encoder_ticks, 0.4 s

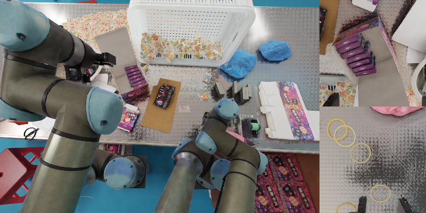R joints 57 -132 156 -114 -90 -118, 219 -186 62, 0 0 -100, -100 8 0, 36. L joints 74 -126 112 -103 -83 -15, 372 269 417, 46 1 -89, -2 100 0, 88. Camera 34 38 852, 37 2 -93, 1 -100 -2
2698,550,3819,746,1024,709,36,2884,612,3320,879,1106,1879,88

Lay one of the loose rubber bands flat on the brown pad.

2700,619,3870,624,1024,711,37,2884,612,3320,879,1106,1879,88
